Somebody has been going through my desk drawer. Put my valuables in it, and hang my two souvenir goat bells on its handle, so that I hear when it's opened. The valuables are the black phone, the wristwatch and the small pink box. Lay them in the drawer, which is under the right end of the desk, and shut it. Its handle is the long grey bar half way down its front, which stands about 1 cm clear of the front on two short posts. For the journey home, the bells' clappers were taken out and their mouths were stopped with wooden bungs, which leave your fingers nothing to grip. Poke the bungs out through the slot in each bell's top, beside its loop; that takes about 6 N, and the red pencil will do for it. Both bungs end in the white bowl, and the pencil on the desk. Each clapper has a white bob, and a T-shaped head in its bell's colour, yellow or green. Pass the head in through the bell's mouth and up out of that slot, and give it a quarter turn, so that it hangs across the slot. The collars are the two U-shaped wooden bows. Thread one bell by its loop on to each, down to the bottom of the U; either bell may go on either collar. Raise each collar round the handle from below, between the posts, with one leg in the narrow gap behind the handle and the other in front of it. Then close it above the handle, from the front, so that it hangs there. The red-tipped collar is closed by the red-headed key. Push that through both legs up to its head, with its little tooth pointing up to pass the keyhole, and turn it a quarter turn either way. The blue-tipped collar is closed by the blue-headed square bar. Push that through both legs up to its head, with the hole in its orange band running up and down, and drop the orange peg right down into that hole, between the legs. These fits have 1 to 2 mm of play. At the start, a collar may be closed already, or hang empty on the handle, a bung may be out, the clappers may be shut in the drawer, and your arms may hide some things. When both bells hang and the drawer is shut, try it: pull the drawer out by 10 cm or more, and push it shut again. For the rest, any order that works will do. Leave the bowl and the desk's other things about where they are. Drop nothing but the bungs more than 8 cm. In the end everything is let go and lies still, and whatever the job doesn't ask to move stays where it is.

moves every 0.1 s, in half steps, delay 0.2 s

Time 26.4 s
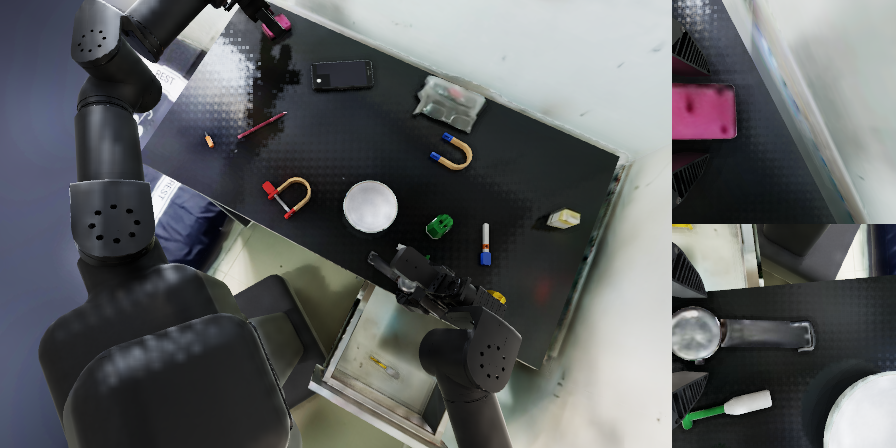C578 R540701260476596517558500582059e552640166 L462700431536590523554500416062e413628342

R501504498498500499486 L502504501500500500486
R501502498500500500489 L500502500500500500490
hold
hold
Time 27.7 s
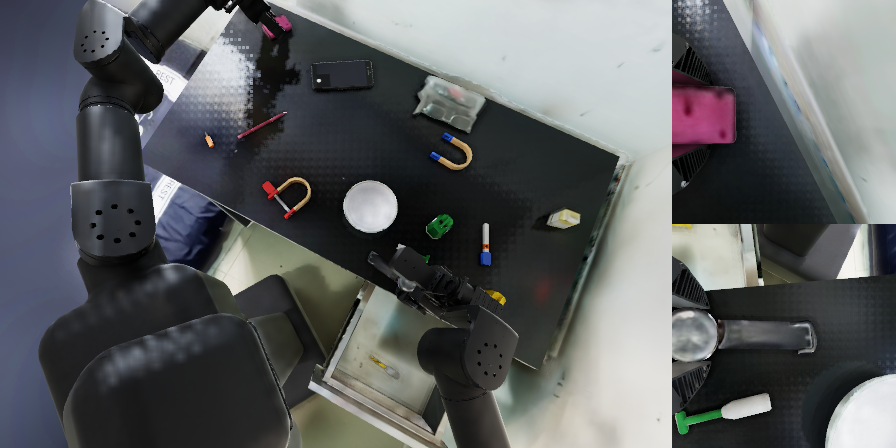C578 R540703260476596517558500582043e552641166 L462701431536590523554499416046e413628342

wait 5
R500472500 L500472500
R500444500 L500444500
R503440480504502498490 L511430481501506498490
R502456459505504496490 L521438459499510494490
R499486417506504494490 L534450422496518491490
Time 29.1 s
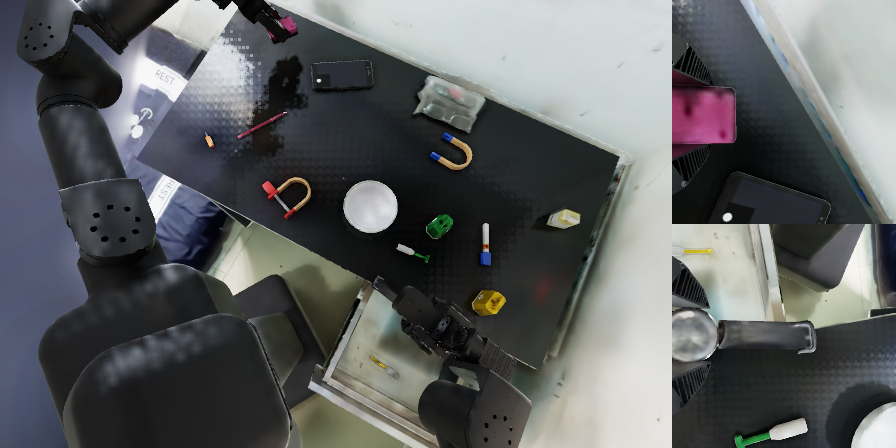C578 R541694241482595524562493578043e549636145 L469685412545588513542492409046e398620339

R495562455504502498490 L540470381495528490490
R496580483 L540470381495528490490
R499590497 L543466381496526488490e470462477
R500594504e492550516 L542466382496526488490e473464479
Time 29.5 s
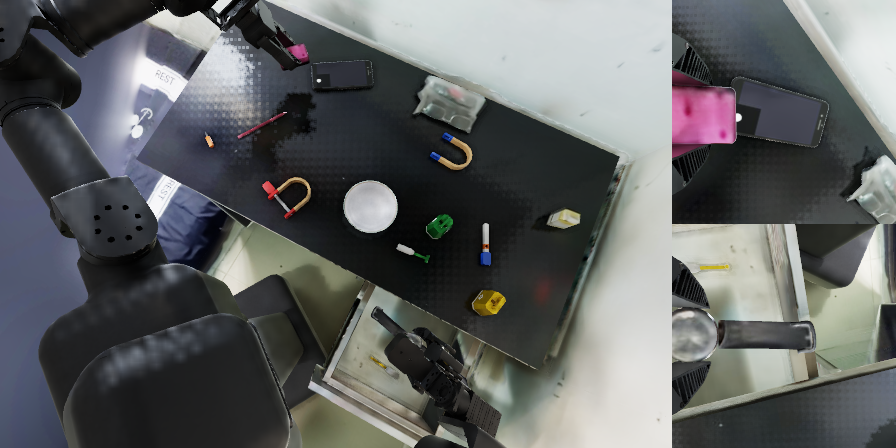C578 R541704227486595529563486576043e541636127 L478679387554584499522485404046e388613334

R500594504e491552518 L540468381496526488490
R500594507 L541470380494524487490
R503594507 L541470380492522486490
R501594506 L539472379493518484490
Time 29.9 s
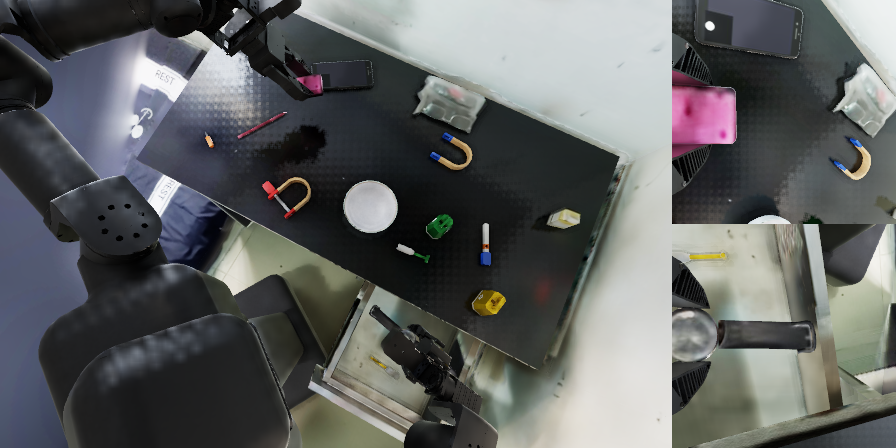C578 R541722228486595529563486576043e539644129 L487672362560578486503480402046e382607329

R501592506 L539474379493514484490
R501584503 L536478377492510483490
R500576500 L536478377490508482490
R498566499 L532482374488504481490
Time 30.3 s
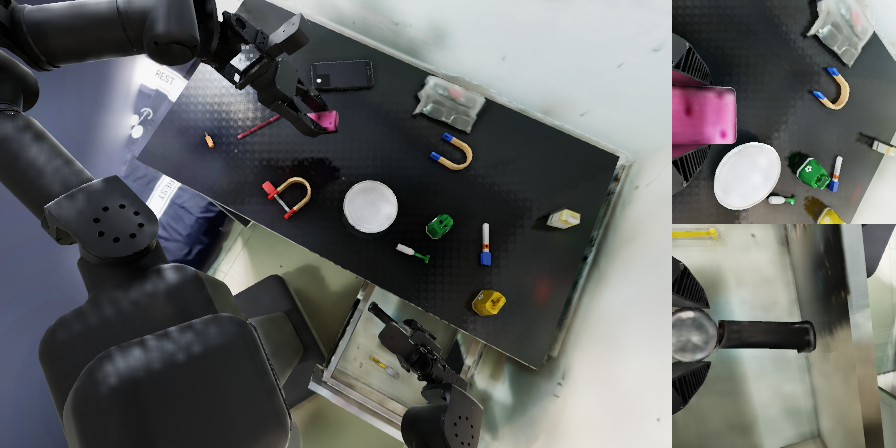C578 R542742230485595529563487576043e538652134 L497666334568568473488474404046e378605326

R497560498e486534515 L533482373489502479490e488488488
R498544499e488526512 L533486373490504482490e499492497
R498528499 L532490374489504484490
R502518501 L541498380493508489490
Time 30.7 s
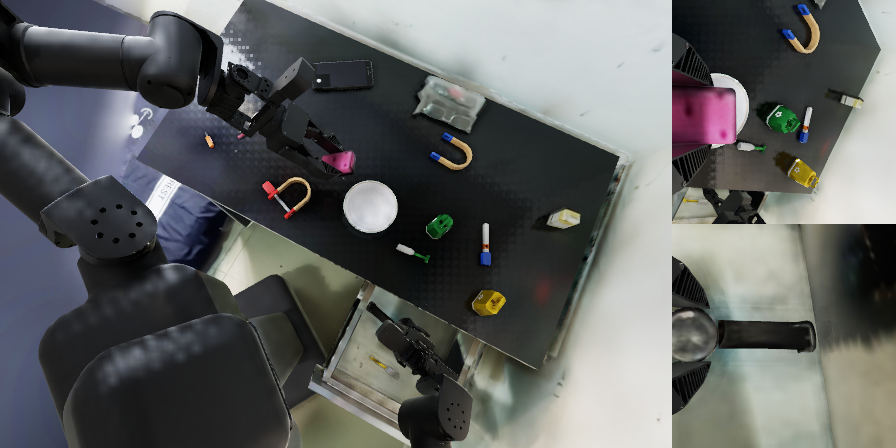C578 R542753230485595528563487576043e536657136 L504662312576557468483470406046e377605325

R497518501 L547506386497512493490
R497510501 L560512398506516499490
R499504502 L568518408511520502490
L580526423517524506490
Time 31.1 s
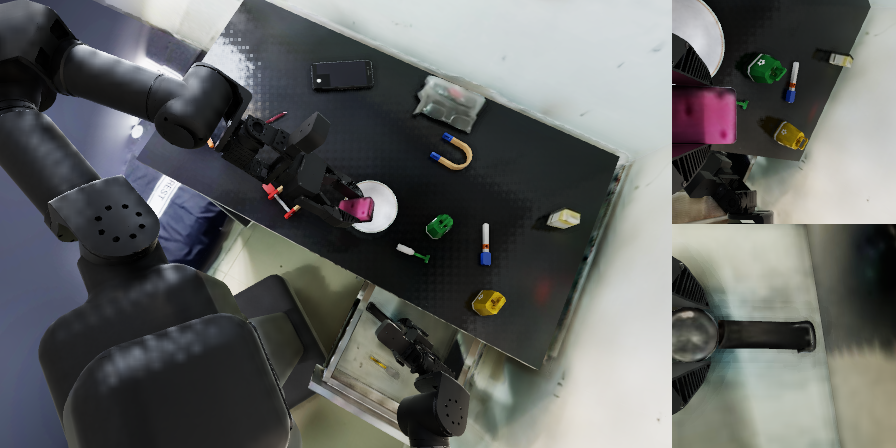C578 R542757229485595528564487576043e536659138 L513663289577552463477469408046e387612332

L588536437523526512490
R499500502500500500514 L602540445530530516490
R499500502500500500510 L610548450533534518490e730562472
R499500502500500500508 L611552453534534521490e719526444
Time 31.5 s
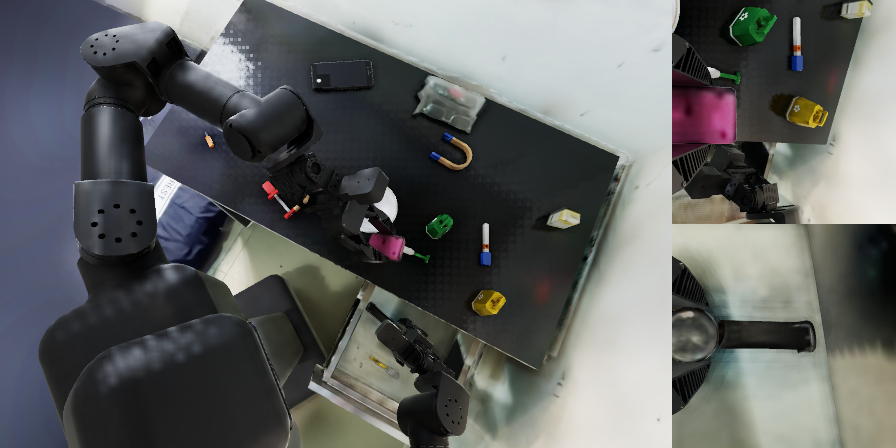C578 R542757229485595528564487576043e536659138 L529672273565564459462480410046e420632341

L610552455534530521490
L603552458534530521490
L597554461534528521490
L567554478524518515490
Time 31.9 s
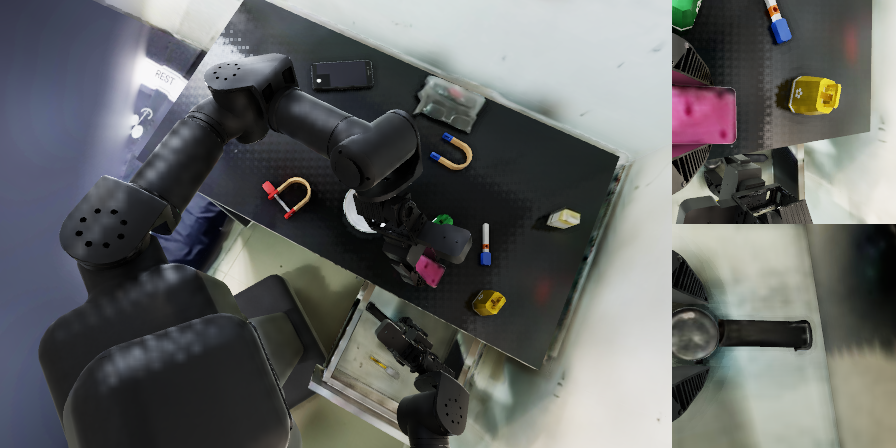C578 R542757230485595528564487576051e536659138 L550684263543583464442494419046e462636330

L537554490512508507490e542470462
L514548504506502501490e511484490
L504534505
L501522506
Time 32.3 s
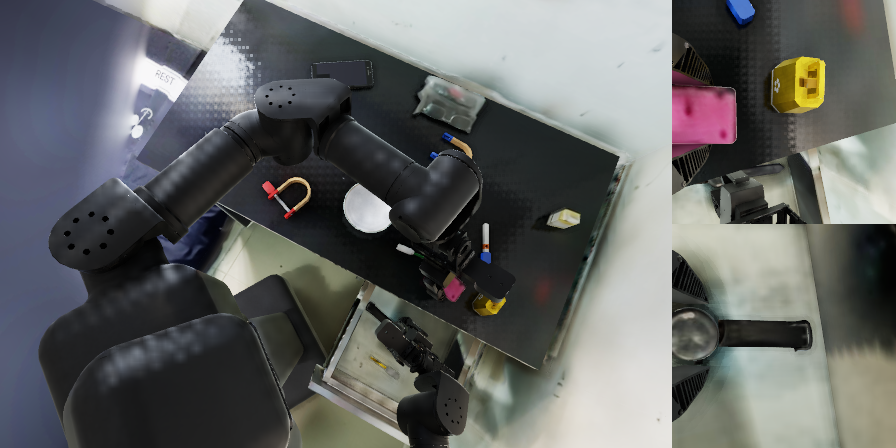C578 R542757230485595528564487576051e536659138 L562696257531590471433499426046e481630317

L501518503
L502510501
hold
hold
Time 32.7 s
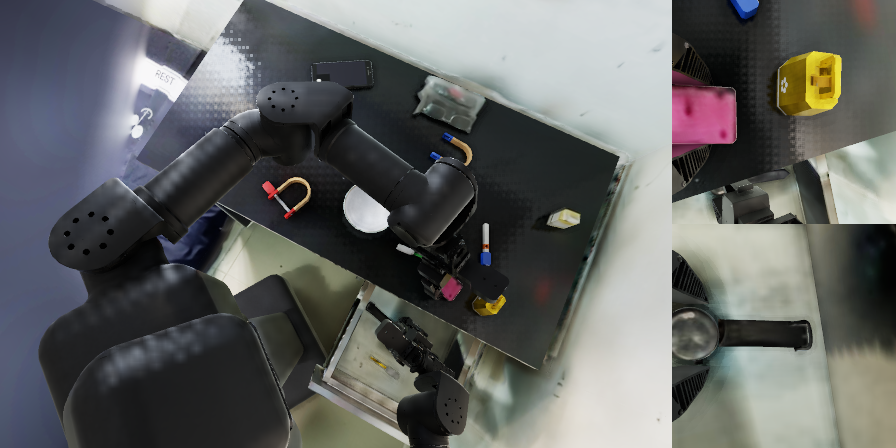C578 R542757230485595528564487576051e536659138 L562700258532591472433500426046e481630317

hold
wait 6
L502500501500500500517
L500500500500500500517
L500500500500500500514
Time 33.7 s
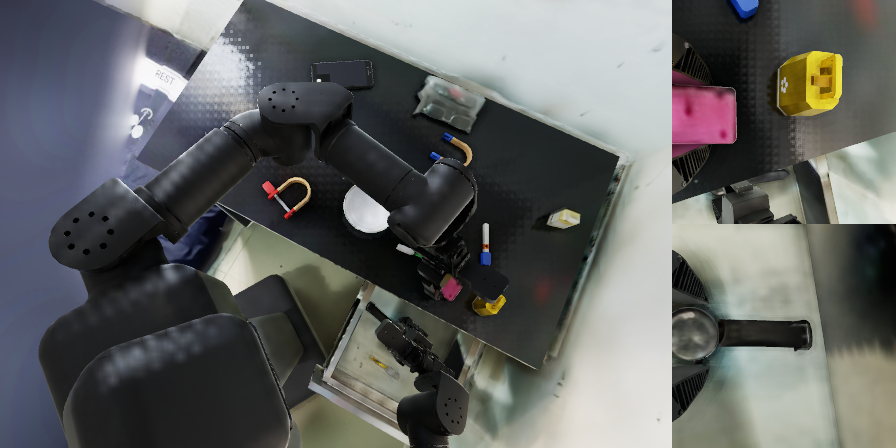C578 R542757230485595528564487576051e536659138 L562701258532591472433500426047e481630317

L500500500500500500506
hold
hold
hold
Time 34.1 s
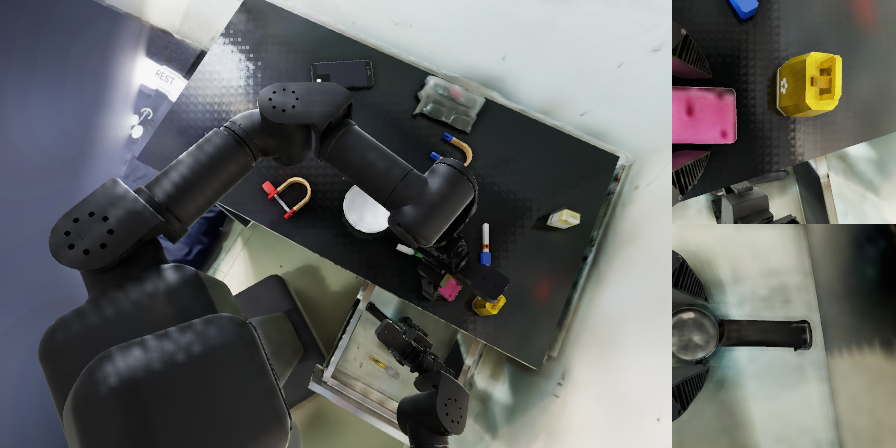C578 R542757230485595528564487576051e536659137 L562701258532590472433500426061e481630317

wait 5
R498466496
R495432492
R495426481498498499500
R494438468496496500500
R495470447490496501494
R499494433488496500494
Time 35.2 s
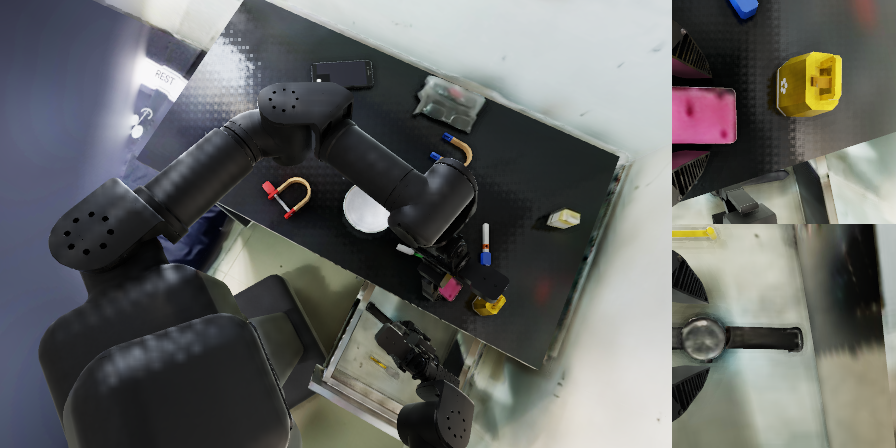C578 R541746226485595526563489577051e536654133 L562701258532590472433500426062e481630317

R496508430486494501495
R495506450490496501500
R496504460493498500494
R497504458493496500494
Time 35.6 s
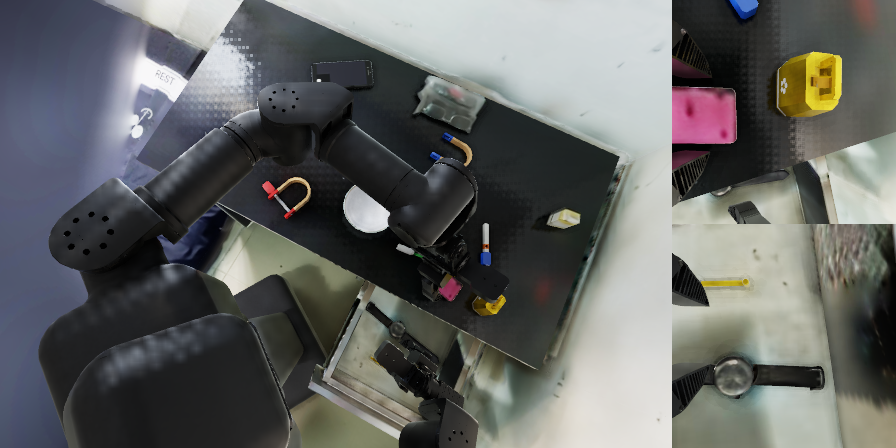C578 R540744214484597518560495580046e535648127 L562701258532590472433500426062e481630317

R495506459493496500495
R497504467493498500500
R495504474
R498504480497498501500
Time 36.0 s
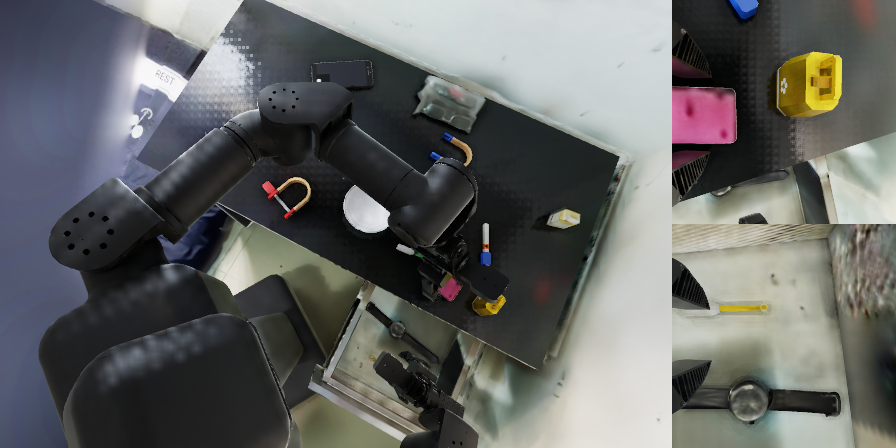C578 R540745207484598513559499581041e534646124 L562701258532590472433500426062e481630317

R497504482
R499502483496500500500
R499502483
R498502485497498501500
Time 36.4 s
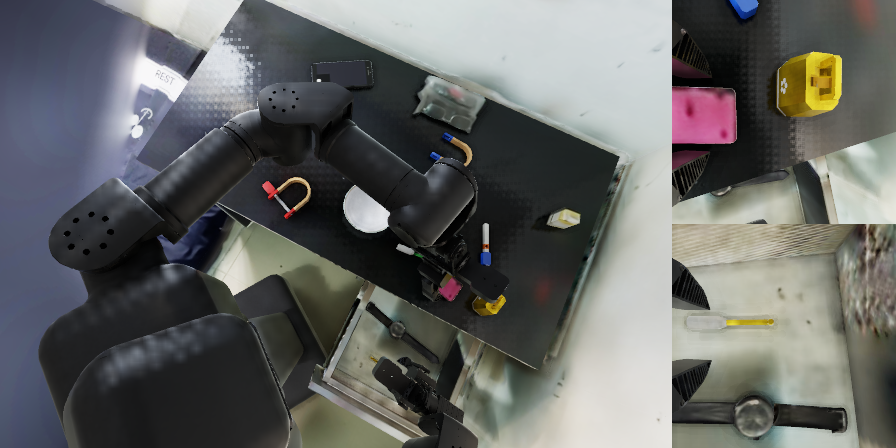C578 R539745203484598511558501582041e534645122 L562701258532590472433500426062e481630317

R499502483
R500502488
R501502494e493506496
R499502497
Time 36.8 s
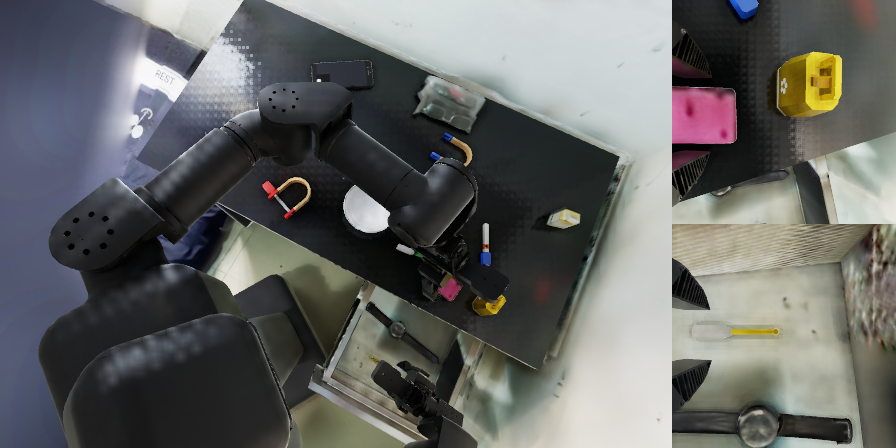C578 R539745201484598509557502582041e533644122 L562701258532590472433500426062e481630317

hold
hold
hold
R499520497
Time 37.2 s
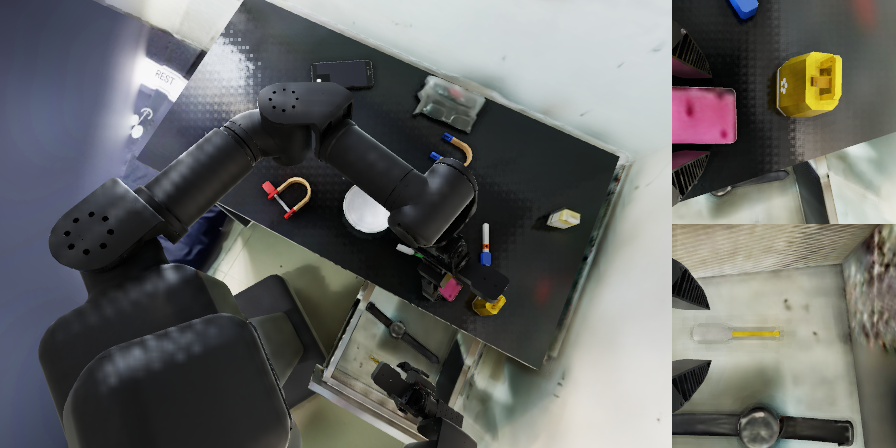C578 R539746201484598509557502582041e533645121 L562701258532590472433500426062e481630317

R498536499
R497528498
R497522498
R498524499
R495526497
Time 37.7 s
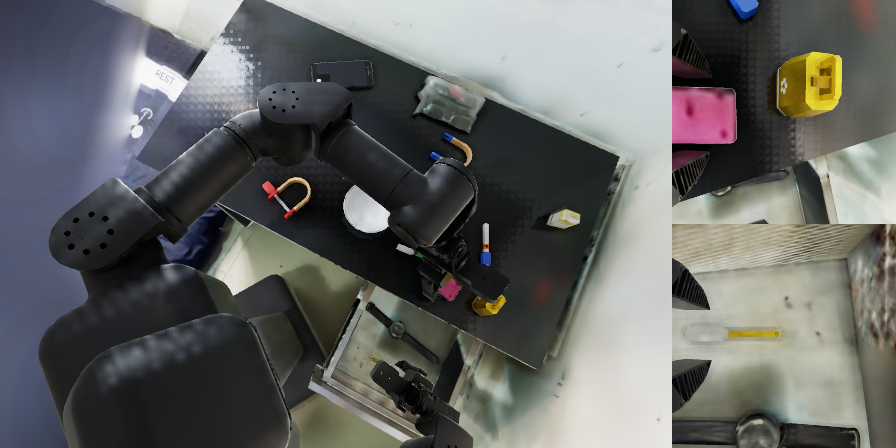C578 R539750201484598509557502582041e533647122 L562701258532590472433500426062e481630317

R497522498499500502492
R498516499499500502492
R498514499500500500494
R498512499
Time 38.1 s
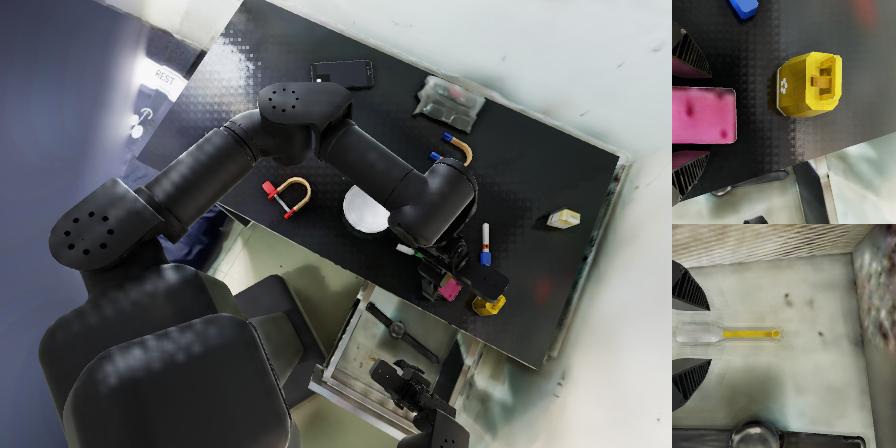C578 R538755201483598509557503582037e533649124 L562701258532590472433500426062e481630317

R497512498500500500493
R498512499498500499493
R497512498497500501495
R498508499499500502489
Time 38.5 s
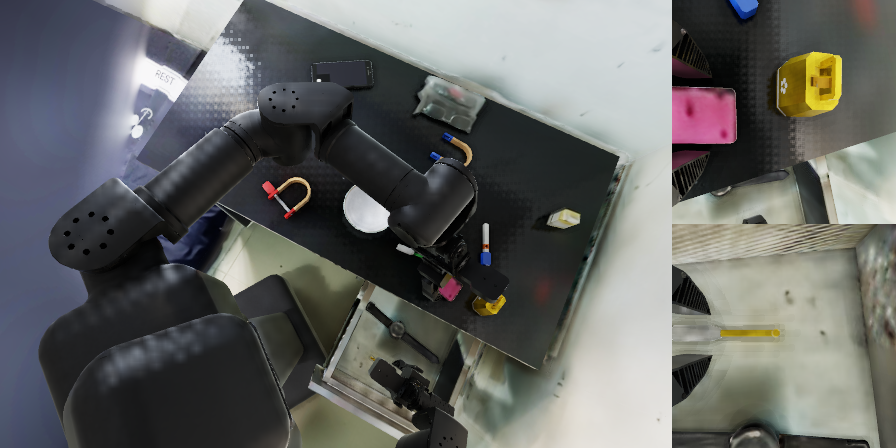C578 R538757201484598509557502582031e532650125 L562701258532590472433500426062e481630317

R499504497500500500490
R498502499500500500493
hold
hold
